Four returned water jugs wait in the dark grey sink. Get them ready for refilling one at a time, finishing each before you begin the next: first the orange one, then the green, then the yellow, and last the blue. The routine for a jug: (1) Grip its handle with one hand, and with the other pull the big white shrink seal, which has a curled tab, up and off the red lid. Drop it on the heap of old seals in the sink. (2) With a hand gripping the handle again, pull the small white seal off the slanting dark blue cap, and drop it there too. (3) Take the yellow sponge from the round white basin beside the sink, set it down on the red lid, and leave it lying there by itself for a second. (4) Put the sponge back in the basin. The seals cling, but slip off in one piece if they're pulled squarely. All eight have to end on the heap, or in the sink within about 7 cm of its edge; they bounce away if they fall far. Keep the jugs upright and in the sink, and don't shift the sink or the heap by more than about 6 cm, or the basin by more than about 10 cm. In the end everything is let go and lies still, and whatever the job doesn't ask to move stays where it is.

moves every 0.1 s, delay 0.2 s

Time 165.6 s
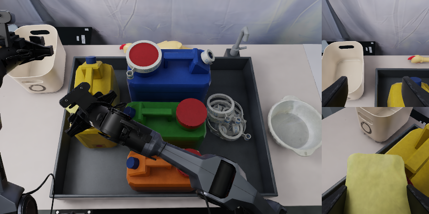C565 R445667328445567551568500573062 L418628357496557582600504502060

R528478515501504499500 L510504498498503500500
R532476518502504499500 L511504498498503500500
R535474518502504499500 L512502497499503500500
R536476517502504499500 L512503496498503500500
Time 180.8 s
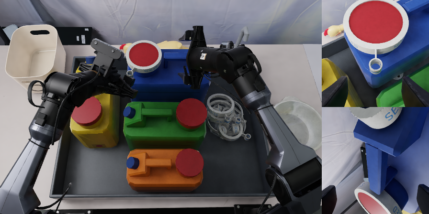C565 R517652361460571558498562422089 L475651344534573559586500449060

R493516513500500500492 L509519514
R494514512500500500492 L508518513
R496509508500500500492 L505513510
R496508506500500500492 L505511508
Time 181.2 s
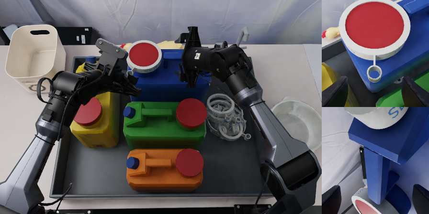C565 R515656364460571557499562422080 L477654347535573559586500449060

R496506505500500500492 L504510507
R496506505500500500492 L504510507
R496506505500500500494 L504511507
R497506506 L504511507
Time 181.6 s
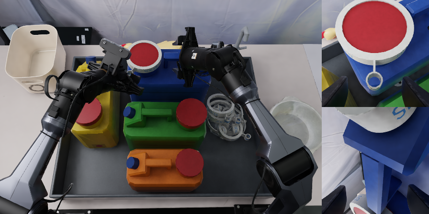C565 R513659366460571557499562422066 L478657350535573559586500449060

R497506506 L504510507
R498504504 L503508505
R499502502 L502506503
L502505502
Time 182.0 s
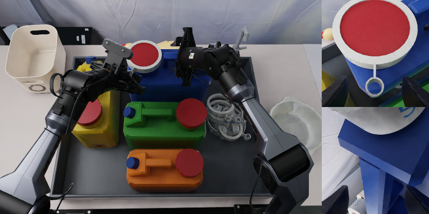C565 R512661368460572557499562422062 L479659351535573559586500449060

L501504502
L501505502
L501504501
hold
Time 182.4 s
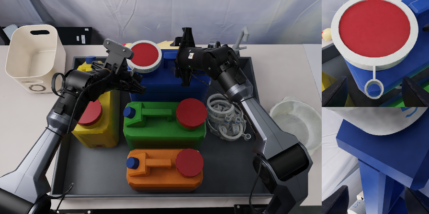C565 R512661368460572557499562422062 L480660352535573559586500449060

hold
hold
hold
R500500500500500500460 L500500500499500500460
R500500500500500500460 L500500500499500500460
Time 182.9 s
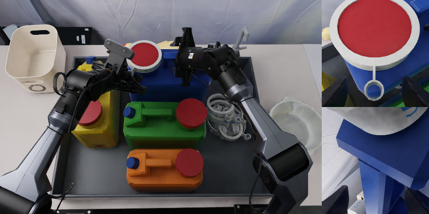C565 R512661368460571557499562422062 L480661352534573559586500449060

R500500500500500500460 L500499500499500500460
R500500500500500500473 L499498500500500500474
R500499500500500500476 L500498500500500500482
R500499500500500500476 L500498499500500500483
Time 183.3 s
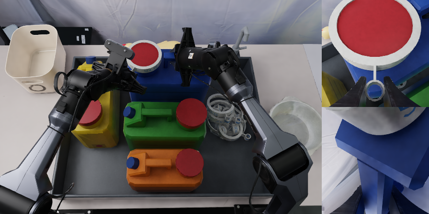C565 R512662368460572557499562422025 L480661352534574558586500449018

R500499500500500500476 L500498500500500500482
L499492499
L499485499
L499480499
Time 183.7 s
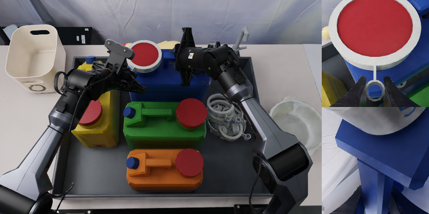C565 R512661368460572557499562422025 L480661352534574558586500449018

L500475499
L500475494
L500477489502499498490
L500483476502498498490
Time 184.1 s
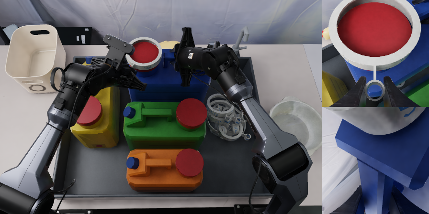C565 R511661368460572557499562422025 L480656352534574558586500449018

L501483466504497498490
L502485458504498497490
L502487457505498496490
L505490458505498495490
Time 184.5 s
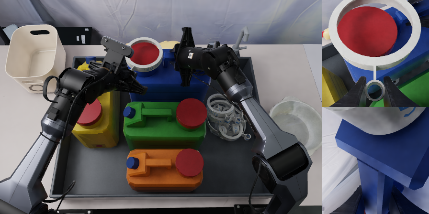C565 R511661368460572557499562422026 L481651345534573559587499451018

L507491458505499495490
L511494459505501494490
L513496460505503494490
L519500463505505493490
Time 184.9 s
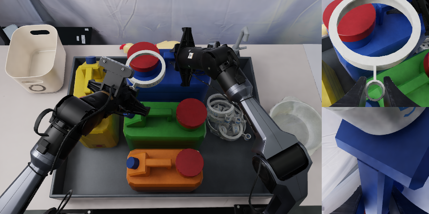C565 R511661368460572557499562422026 L483649330536570562588498452018

L523502465504506493490
L528505469504506493490
L531506473503506493490
L535507479503506493490
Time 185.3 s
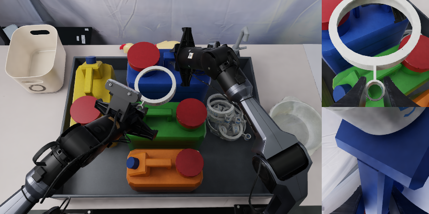C565 R511661368460572557499562422026 L489650319542566562585495448018

L538507483503506494490
L541507486502507495490
L544510489501507496490
L545510492500508496490
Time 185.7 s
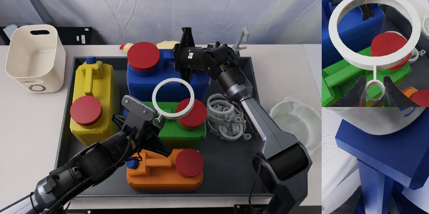C565 R511661368460572557499562422026 L501652310551561560580490441018

L546507494500509496490
L546504496501508495490
L547505497501507495490
L547509498501505495490
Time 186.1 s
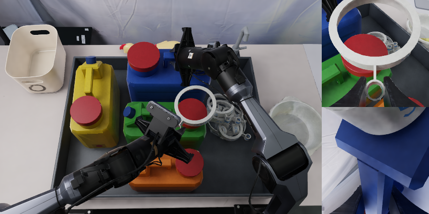C565 R511661368460572557499562422026 L513656308556561556576488436018

L545511500501503495490
L543514500501501495490
L542516499501500495490
L541518497501498496490
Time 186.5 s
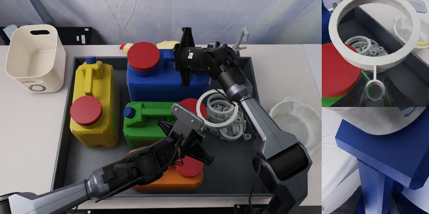C565 R511661368460572557499562422026 L530660307562558553572485432018

L540520496500497496490
L539520496500495497490
L538521496500494497490
L536523498500492498490
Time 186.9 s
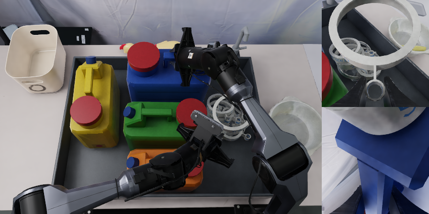C565 R511661368460572557499562422026 L542668307561557555574483435018

L533525499500489499490
L530528502500487499490
L528529503500486499490
L524532505499485498490
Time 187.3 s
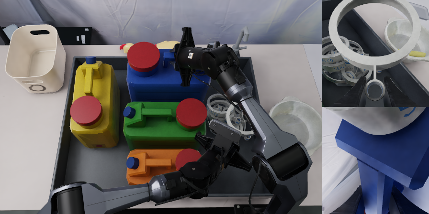C565 R511661368460572557499562422026 L555676306557556560579480442018

L521534506499484498490
L516537509499484498490
L511537511500484498490
L505525509500489499490
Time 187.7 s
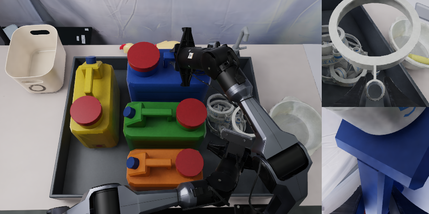C565 R511661368460572557499562422026 L564688307549556567587477456018

L501521509500490500490
L499517510500491500490
L499517510500491501490
L498516509500492501490
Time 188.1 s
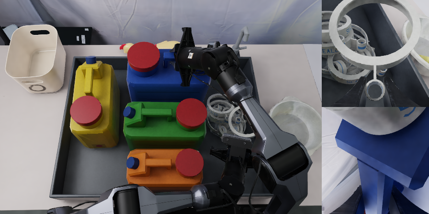C565 R511661368460572557499562422026 L567698310540556572592475468018

L496513508500493502490
L494510508499493502490
L493508507499493502490
L493508506499493502490
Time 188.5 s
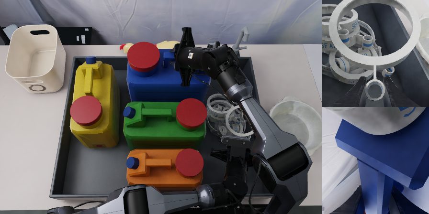C565 R511661368460572557499562422026 L567703312534556575594476475018

L493509506499494502490
L493509506499494503490
L493508507499494502490
L494505506499495502490
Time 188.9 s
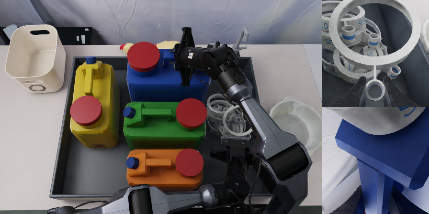C565 R511661368460572557499562422026 L567706314529558576595477481018

L494503505499497502490
L495501504
L495501504
L495500504
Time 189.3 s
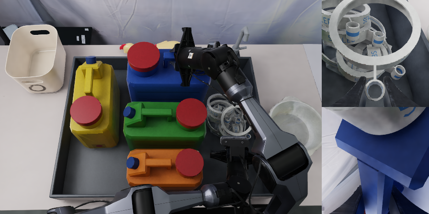C565 R511661368460572557499562422026 L566707314526559577596477485018

L495501504
L496500503
L497500502
hold
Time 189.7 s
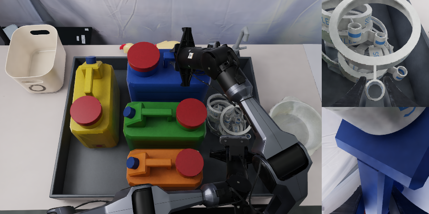C565 R511661368460572557499562422026 L566707315525559577596477486018

hold
hold
R500500500500500500540 L500500499500500500540
R500500500500500500540 L500500499500500500540
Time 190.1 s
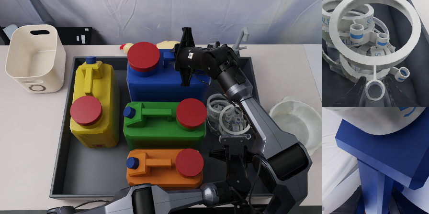C565 R511661368460572557499562422026 L565707315525559577597478486018

R500500500500500500540 L500500500500500500536
R500501500500500500523 L500500499500500500516
R500501500500500500508
hold
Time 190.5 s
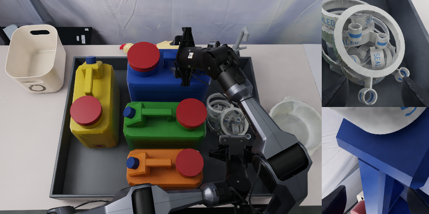C565 R511661368460572557499562422071 L565707315525559577597478486060

hold
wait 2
R503496495 L500495499
R506491491 L499491498
R508488488 L499486497500501500500
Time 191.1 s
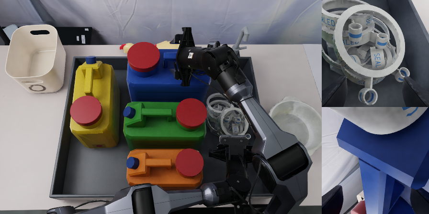C565 R511661368460571557499562422075 L565707315524559577597478486062

R509488487 L501480496500502499500
R511491487500498498500 L501469491501508500500
R513493488500497497500 L501461486502514503500
R512497492500497497500 L502468487502513502500
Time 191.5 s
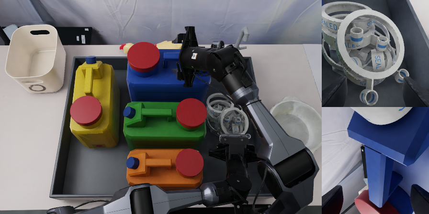C565 R513656365459570558499563423075 L564704315524559577597479485062

R514498493500496497500 L500466490502513506500
R516498492500494496500 L494465494503514511500
R514499493500495496500 L494471496503512511500
R515497493500494495500 L490468505505511512500
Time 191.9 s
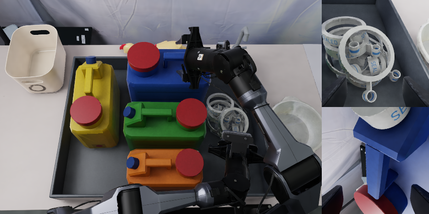C565 R516654362459570558504565424075 L563694312530559575595486473062

R516497493501494494500 L487467513506511514500
R514499495500495495500 L489472514505509512500
R515498496501494494500 L487468517505509512500
R517498496501493493500 L485465518506510513500
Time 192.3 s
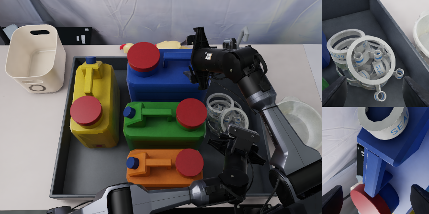C565 R520652360459572556512565425075 L560685313531561573592502460062

R514498497501494494500 L488472514505509511500
R515496498502493494500 L485471517506510511500
R517494498503492493500 L482470519507511513500
R514494499502494495500 L486475515505509510500
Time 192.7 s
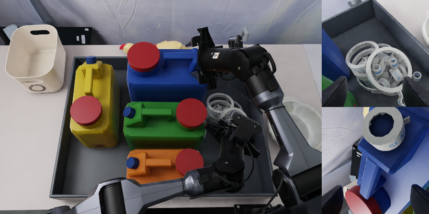C565 R524652359460574554521565427075 L555677318528562573586518452062

R514494499503494494500 L483476517507509510500
R515494499503493493500 L480476519508510511500
R517494500504492492500 L475474523510513513500
R519494500504491491500 L475472526511514513500
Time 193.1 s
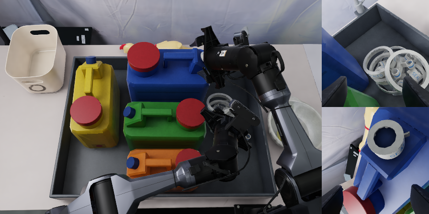C565 R528650358460575553530566431075 L549671324527561574577533445062

R518495500504491491500 L475473526511515513500
R517495500505491491500 L476474526511515513500
R516496500505492491500 L475477526511515514500
R515496501505493491500 L475480527510514514500
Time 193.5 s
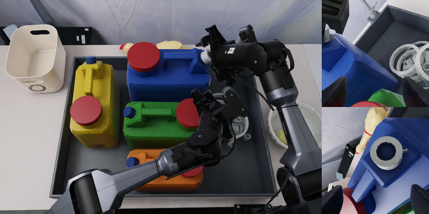C565 R533649359462576553543565437075 L539663332527558577561551439062

R514498500505493491500 L474483527510514515500
R514499500505493491500 L474484528510514515500
R514500501505494491500 L473485527510514515500
R514502502505495491500 L474486526510514514500
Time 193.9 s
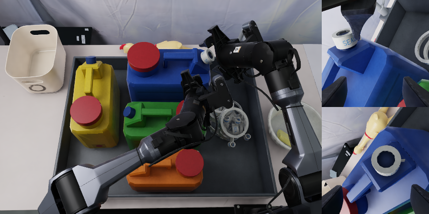C565 R537648358464576554553565445075 L529659341527556578540567438062

R511503502503497493500 L484489517507511509500
R510502504503497494500 L486490515507510507500
R509502505504498495500 L487490514506509506500
R508502505504498495500 L488490514506509506500
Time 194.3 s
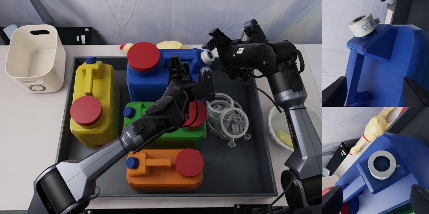C565 R539648358466576555561562451075 L519657349527555579520577439062

R508502504503499496500 L490490512505507504500
R507501505503499497500 L493491510505506503500
R506501505503499497500 L496492509505505501500
R506502505502499497500 L497492508504505501500
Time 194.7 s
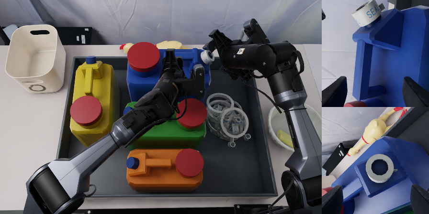C565 R540649358468576556565561454075 L514656354528555579508580441062

R505502505502500498500 L498492508504504500500
R505503505 L498492507503504500500
R505503505502500498500 L498492507503504500500
R505503505502500498500 L498493507504504500500
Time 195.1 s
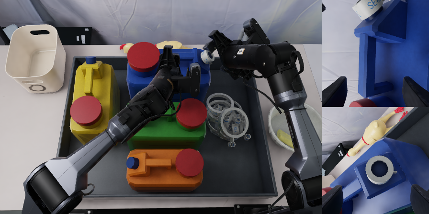C565 R540649359468576557566561456075 L512656356529554579502582443062

R505502505 L500492505503503499500
R505501504 L502492503503502497500
R504501503 L503492501502502497500
R504501503 L504492501502502496500
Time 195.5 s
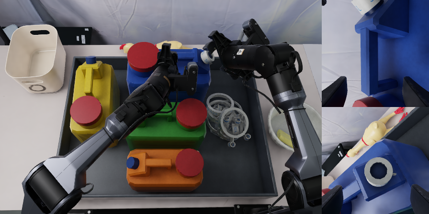C565 R541650359468576557566561456075 L510656358529554579498583444062

R504500503 L503492501502501497500
R504499503 L503492501502501497500
R503500502 L502493501502501497500
R502500501 L502494500
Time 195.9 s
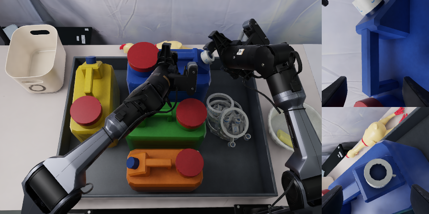C565 R541650360469576557567560457075 L510656358530553579498583445062

L501496500
hold
hold
hold
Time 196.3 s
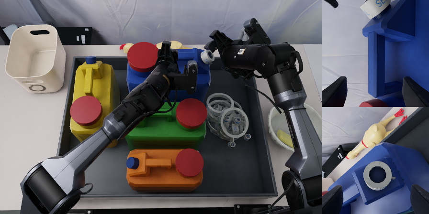C565 R542650360469575558567560457075 L511654358532551580499584446062

R498506505 L502505506
R496512509 L505509513
R494516513 L507512518
R493520514 L508515520
R492520513 L508515518
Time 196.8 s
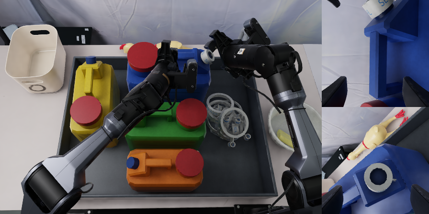C565 R542650361469575559567561457075 L511654360532551580501584446062

R492516509 L506511513
R493513507 L506509511
R493512506 L505507510
R492512506 L505508510
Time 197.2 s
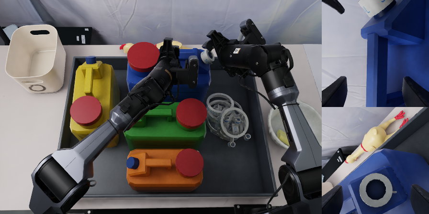C565 R541655365470575559566561457075 L512658365532551580501584446062

R492513506 L505508510
R492513506 L505509510
R492513506 L505509509
R493511504 L504507507
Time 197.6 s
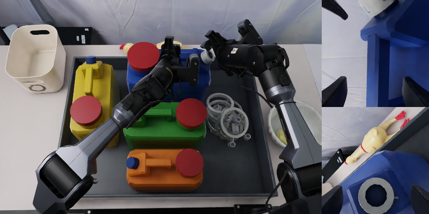C565 R540656367470575559566561457075 L513659367532551580501584446062

R494508502 L503505505
R494506501 L502504504
R495506501 L502504503
R494506501 L502504503
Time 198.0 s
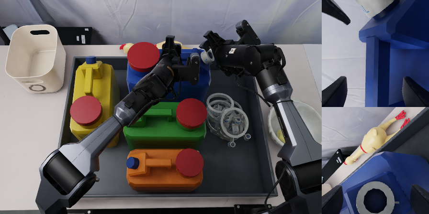C565 R540658368470575559566561457075 L514660369532551580501584446062

R495506501 L502504503
R496504500 L502504502
R497502500 L501502501
hold
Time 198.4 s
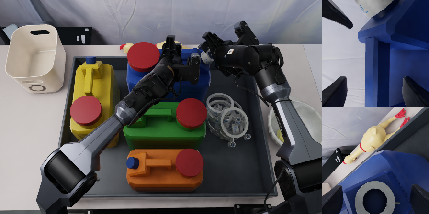C565 R539660368470575558567561456075 L514661369532551580500584446062

hold
hold
hold
hold
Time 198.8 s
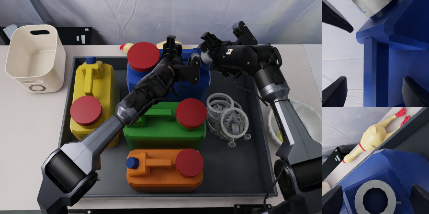C565 R538660368469576558567560457075 L514661369532551580500584446062

R500500500500501500460 L500500500499500500460
R500499500500501500460 L500500500499500500460
R500500500500501500460 L500501500499500500460
R500499500500500500460 L499501500500500501472
R501500500499500500462 L498499500500500500476
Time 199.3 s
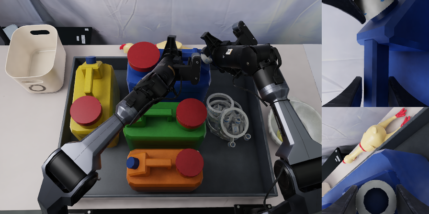C565 R538660368470575558567560457040 L515661369533552579500584445027

R501500500499500500462 L498499500500500500476
R500500499500500500462 L499500500500500500476
R504496499
R508491499
